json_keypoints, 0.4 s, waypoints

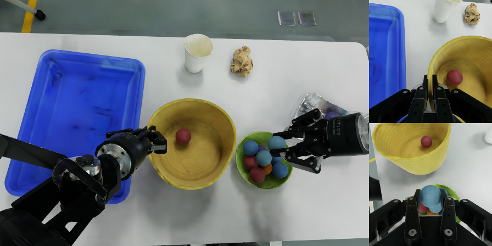R 287 -51 165, 5 60 -80, 92 -33 -19, 39. L 321 229 142, 54 -31 -78, -17 -95 26, 9. Camera 158 198 714, 30 -8 -95, -1 -100 8
{"right": {"points": [281.1, -123.5, 261.0, 259.9, -41.5, 171.1, 314.2, -61.1, 159.6]}, "left": {"points": [255.5, 265.8, 236.0, 318.0, 215.0, 145.9, 323.1, 242.3, 138.5]}}

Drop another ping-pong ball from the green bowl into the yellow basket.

{"right": {"points": [295.1, -22.2, 275.5, 274.4, 67.1, 193.2, 327.6, 54.6, 184.9]}, "left": {"points": [255.3, 265.9, 235.7, 318.7, 219.2, 144.6, 322.2, 238.3, 139.5]}}
